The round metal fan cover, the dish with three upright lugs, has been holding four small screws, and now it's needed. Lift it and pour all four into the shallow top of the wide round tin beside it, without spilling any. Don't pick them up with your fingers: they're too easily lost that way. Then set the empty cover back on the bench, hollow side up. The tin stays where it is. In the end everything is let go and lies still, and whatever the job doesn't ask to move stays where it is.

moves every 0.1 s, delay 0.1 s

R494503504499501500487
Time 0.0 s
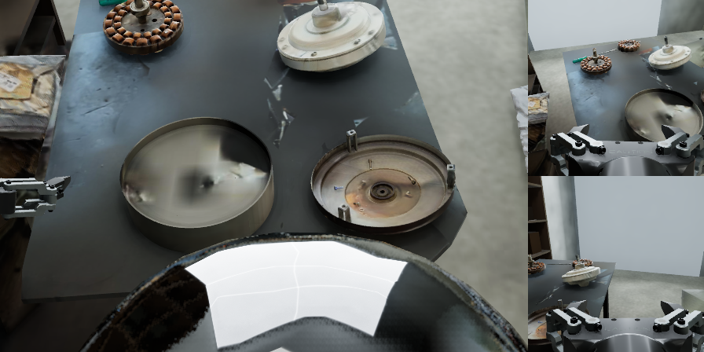C550 R590661385482524595598500518101e609675229 L425662395525557578595501468101e361616256

R488506508498502499487
R472513517495503499477e510497523
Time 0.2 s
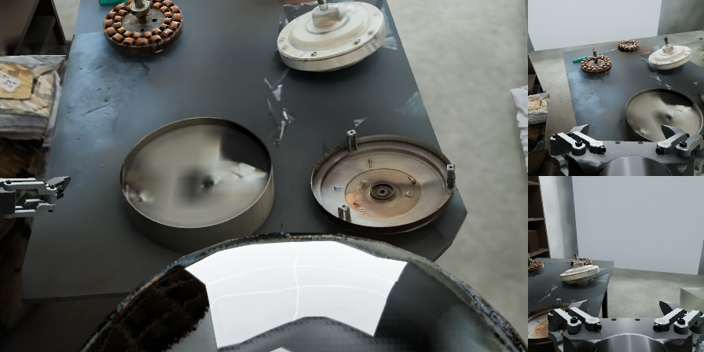C550 R589662386484526595599500517095e610675230 L425662395525557578595501468101e361616256

R461519524493505498484e509499538
R452523527491505497477
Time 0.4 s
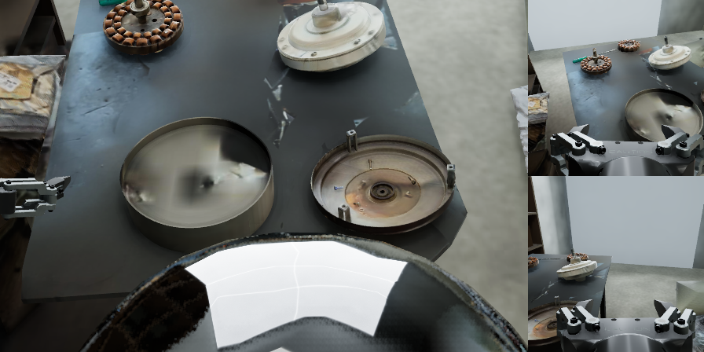C550 R584666390488530595599499513082e611676236 L425662395525557578595501468101e361616256

R450523529490505498485
R453525532489506498477e516479572
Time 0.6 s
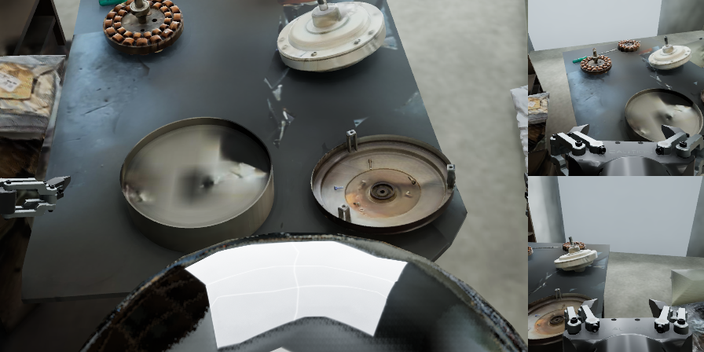C550 R575671395493537593600499508069e612675247 L425662395525557578595501468101e361616256

R459528533488507496484e507478578
R466530534486508495477
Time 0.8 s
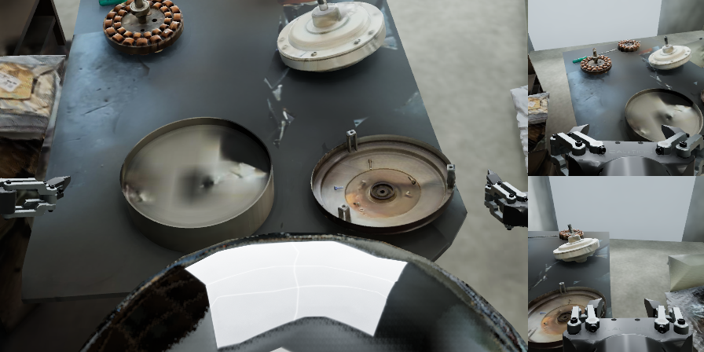C550 R566678401499545589600498502056e614672261 L425662395525557578595501468101e361616256

R468532535485509495485
R480527530487509496490
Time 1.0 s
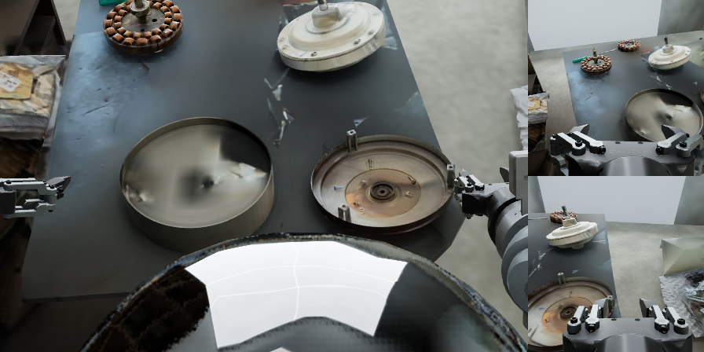C550 R558687409508557582600494495039e609669280 L425662395525557578595501468101e361616256

R489523524488509496500
R498517517492506497500e491484533
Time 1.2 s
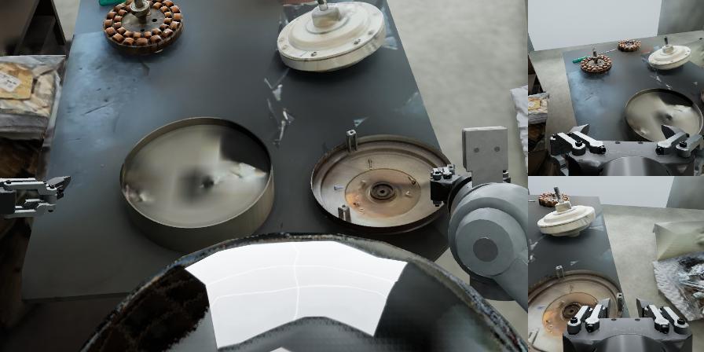C550 R556691413513562577599491490037e606668289 L425662395525557578595501468101e361616256

R499509512497502499500e501483518
R505504505
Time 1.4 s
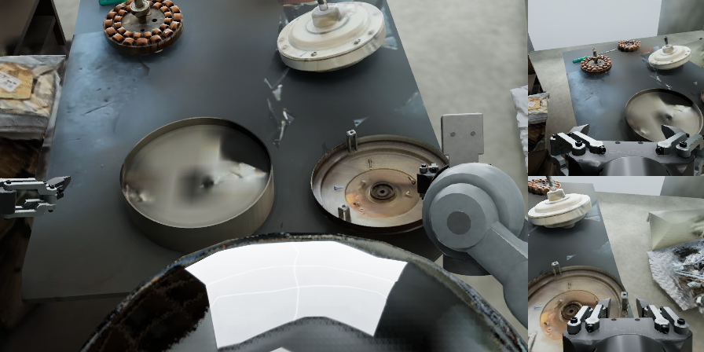C550 R555694416516565574599489487037e604664295 L425662395525557578595501468101e361616256

R502501502
hold
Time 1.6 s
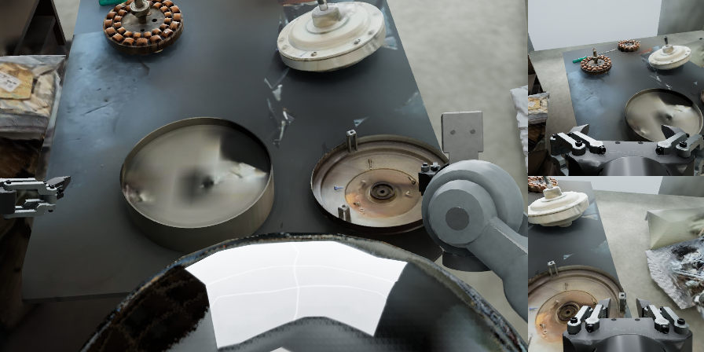C550 R555694417517565574599489487037e604663296 L425662395525557578595501468101e361616256

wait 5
R501506503
R502512506
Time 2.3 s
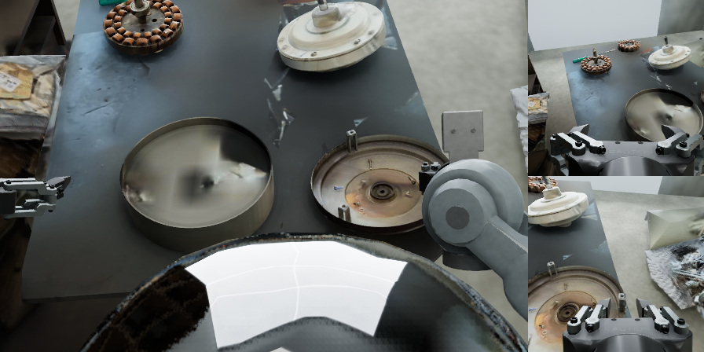C550 R555695417517565574599489487037e604663296 L425662395525557578595501468101e361616256

R504518508e507489504
R503521509500500501500e508485505
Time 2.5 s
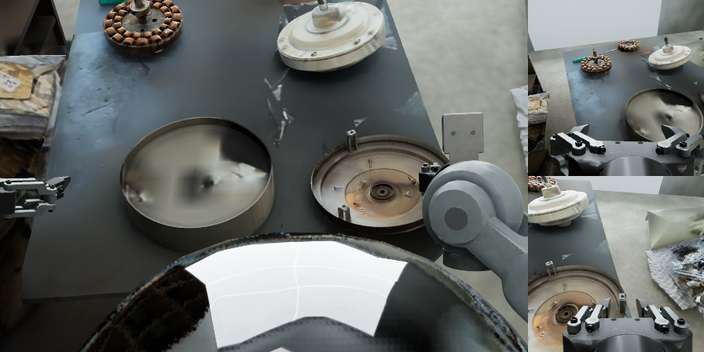C550 R555697418516565574599490487037e604662296 L425662395525557578595501468101e361616256

R507519511
R508518511
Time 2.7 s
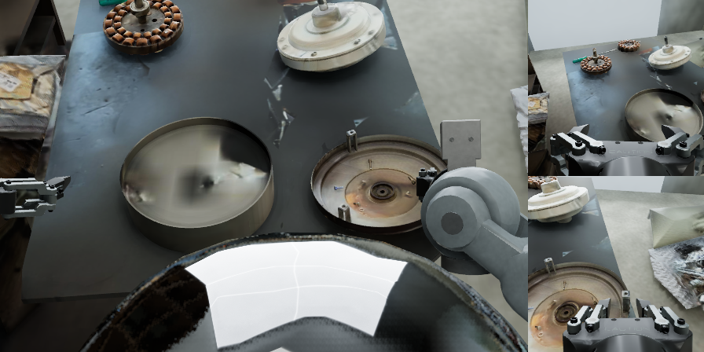C550 R555701420515566574599491488037e605660297 L425662395525557578595501468101e361616256

R505513509e502490507
R502508507e504486508
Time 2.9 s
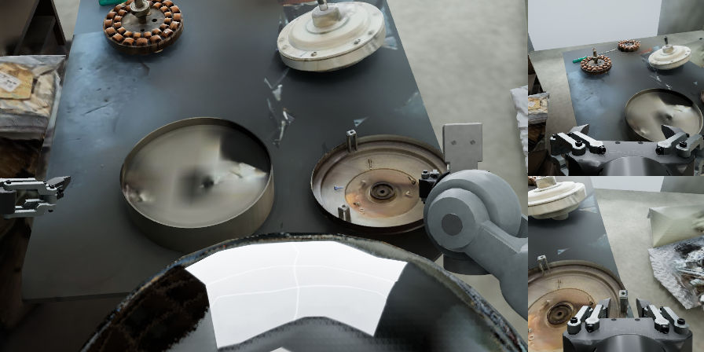C550 R556706423515566574599491487037e606658299 L425662395525557578595501468101e361616256

R503501504501500499463
R503501501500500499463
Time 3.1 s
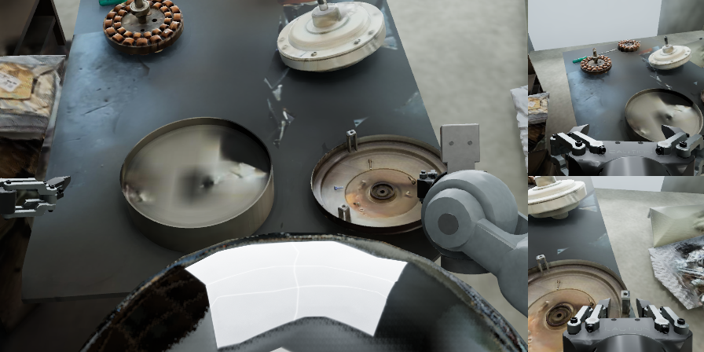C550 R557706424516565574599491487031e606657300 L425662395525557578595501468101e361616256

R502500500500500499475
R500500500500500500489
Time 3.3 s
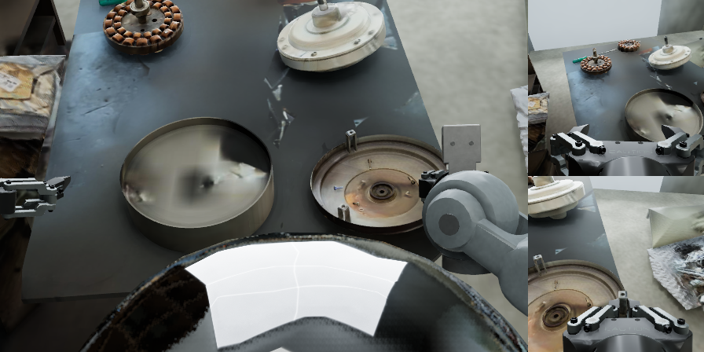C550 R557706424516565574599490487012e606656300 L425662395525557578595501468101e361616256

R500500500500500500489
R500500500500500500489
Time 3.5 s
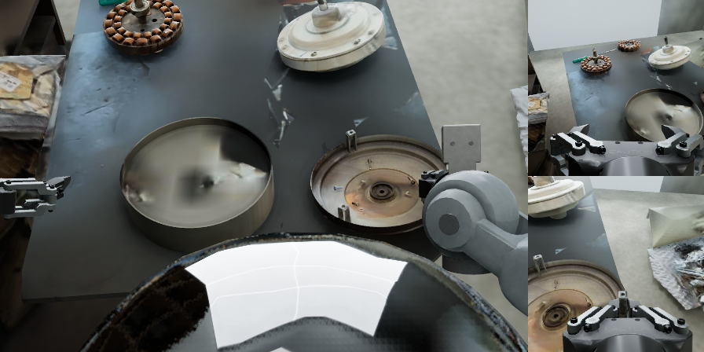C550 R557706424516565574599490487012e606656300 L425662395525557578595501468101e361616256

R500495500
R500490500
R500482500
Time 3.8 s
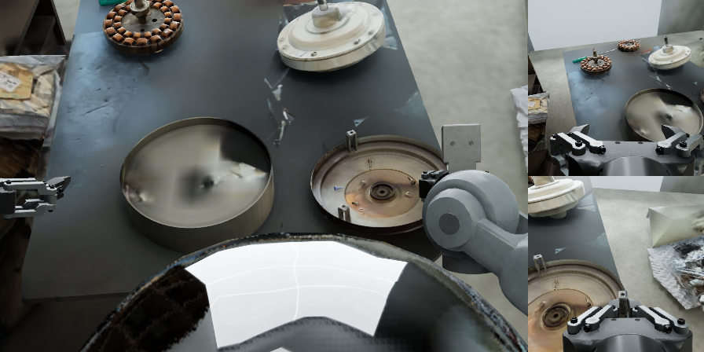C550 R557706423516566574599490487012e606656300 L425662395525557578595501468101e361616256

R500475502e508481506
R499475504e508478508
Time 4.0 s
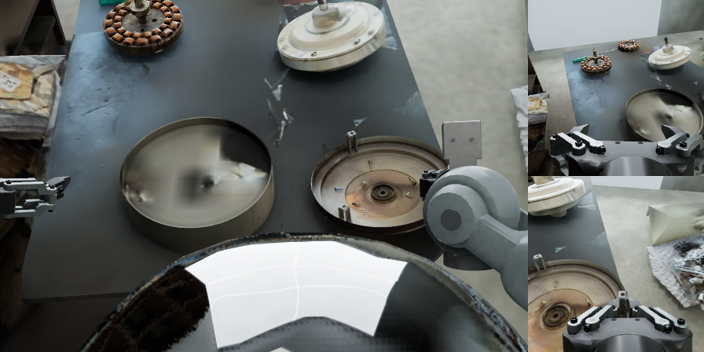C550 R557704423516567573599490487012e607655300 L425662395525557578595501468101e361616256

R500480504
R499490502
